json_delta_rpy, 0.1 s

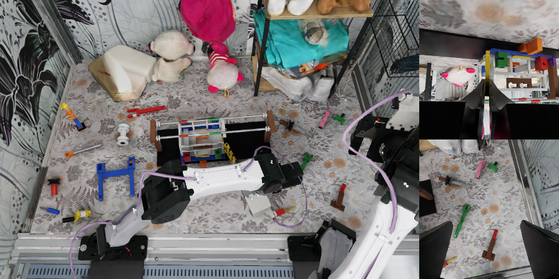R 203 -379 313, 85 -15 -50, -17 -98 0, 89. L 228 -67 94, 44 22 -87, -41 91 2, 5. Camera -157 -10 963, 49 3 -87, 1 -100 -3

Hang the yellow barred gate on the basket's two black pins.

{"right": {"position": {"x": 0.0, "y": 4.6, "z": -4.6}, "rotation": {"roll": 1.5, "pitch": 1.9, "yaw": -0.7}, "grip": 1.00}, "left": {"position": {"x": -3.1, "y": -1.4, "z": 0.6}, "rotation": {"roll": 0.3, "pitch": 0.1, "yaw": 0.2}, "grip": 0.00}}
